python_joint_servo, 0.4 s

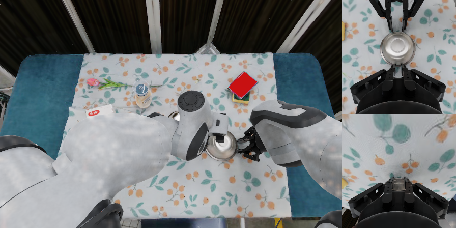R joints 4 17 -12 -143 53 146 -5, 439 -270 25, 4 39 -92, -100 9 0, 30. L joints -21 28 -17 -125 -17 159 31, 451 -129 36, -3 -27 -96, -99 10 0, 16. Camera 224 -1 843, 37 2 -93, 7 -100 1
right.servo_j([0.074, 0.291, -0.213, -2.488, 0.928, 2.546, -0.093])
right.gripper.move(0.030)
left.servo_j([-0.362, 0.493, -0.295, -2.180, -0.290, 2.777, 0.535])
left.gripper.move(0.016)

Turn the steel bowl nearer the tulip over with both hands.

right.servo_j([0.080, 0.285, -0.198, -2.492, 0.937, 2.549, -0.083])
left.servo_j([-0.395, 0.498, -0.281, -2.160, -0.292, 2.767, 0.511])
